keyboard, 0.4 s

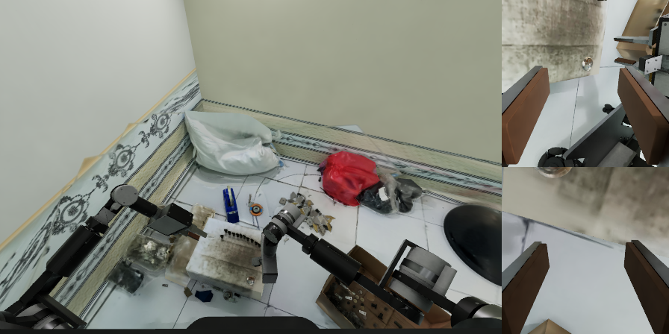R 51 921 307, -2 100 -1, -1 1 100, 42. L -186 788 380, 70 71 -10, 70 -71 -11, 38. Base. Camera 1072, -1 75 67, 100 1 0

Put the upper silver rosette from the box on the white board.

R> d141 f3 w22 q7 j1
